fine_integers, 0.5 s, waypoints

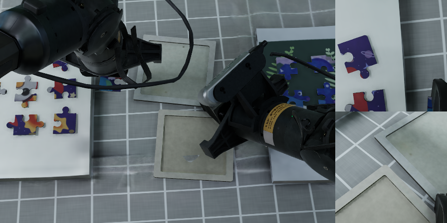R 318 -28 16, 54 55 -64, 71 -70 -1, 0. L 361 107 57, 30 -2 -95, -4 -100 1, 8. Camera -25 19 711, 43 2 -90, 1 -100 -2
31849,-2850,1644,-23795,-9829,-11096,0,36119,10737,5711,30934,-596,4760,758

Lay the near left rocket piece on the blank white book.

32159,-2575,3511,-23445,-9814,-11649,0,34362,16601,6143,30901,-102,4878,316
